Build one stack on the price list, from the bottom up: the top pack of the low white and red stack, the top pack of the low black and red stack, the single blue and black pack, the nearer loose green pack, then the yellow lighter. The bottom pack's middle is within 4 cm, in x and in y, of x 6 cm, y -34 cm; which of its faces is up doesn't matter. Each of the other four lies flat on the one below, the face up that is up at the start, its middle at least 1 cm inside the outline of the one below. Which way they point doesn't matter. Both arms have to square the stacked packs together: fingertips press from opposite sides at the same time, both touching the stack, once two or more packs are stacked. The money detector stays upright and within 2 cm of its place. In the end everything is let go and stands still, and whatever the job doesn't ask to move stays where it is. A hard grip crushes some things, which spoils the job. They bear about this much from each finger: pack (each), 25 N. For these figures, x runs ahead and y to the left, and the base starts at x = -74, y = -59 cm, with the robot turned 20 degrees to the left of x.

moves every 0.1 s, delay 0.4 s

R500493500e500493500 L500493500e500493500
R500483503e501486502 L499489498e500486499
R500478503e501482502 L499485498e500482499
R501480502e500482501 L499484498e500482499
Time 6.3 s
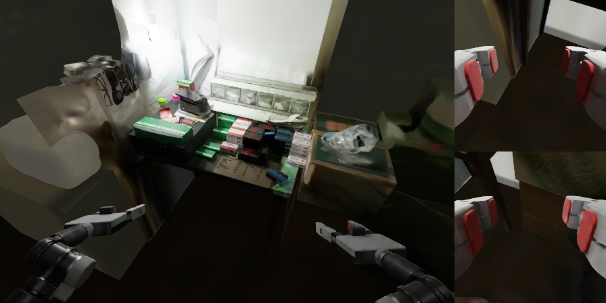C540 R609689368501567574600497502105e613625231 L401689385499568574600497504105e399623248 E500539

R500480503e500482502 L499484498e500482499
R500479503e500482502 L499484499e501482499
R500479502e500482501 L500484499e501482500
R500480502e501482501 L500483498e500482499
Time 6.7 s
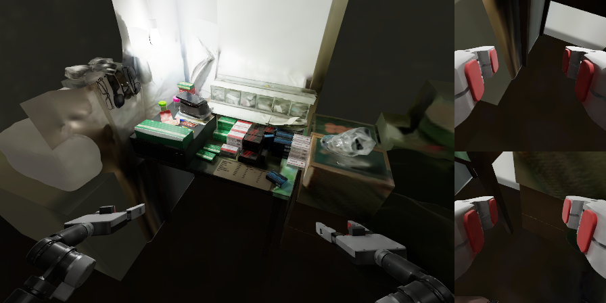C540 R605694360501567575600497501106e608630223 L397694380500567574600498502106e394629243 E500539

R500480502e501482501 L499483498e500482499
R500480502e500482501 L499484498e500482499
R500480502e500482501 L500484499e500482500
R500480502e500482501 L499484499e500482500
